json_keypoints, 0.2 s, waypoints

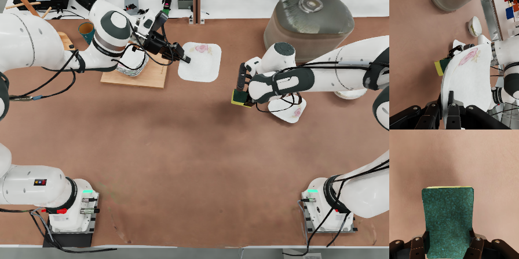R 429 -226 71, 1 16 -99, 98 -19 -2, 54. L 479 46 294, -13 -82 -55, -35 -48 80, 10. Camera -92 7 1032, 36 1 -93, 0 -100 -1
{"right": {"points": [428.3, -245.0, 189.3, 392.9, -218.7, 71.7, 465.2, -232.8, 69.9]}, "left": {"points": [495.4, 144.7, 360.2, 473.9, 38.8, 305.9, 484.5, 53.4, 281.7]}}

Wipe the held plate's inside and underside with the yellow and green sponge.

{"right": {"points": [397.3, -272.4, 265.9, 388.3, -223.0, 155.7, 421.1, -228.4, 155.6]}, "left": {"points": [495.5, 144.6, 360.4, 475.7, 41.2, 301.9, 482.7, 50.9, 285.9]}}
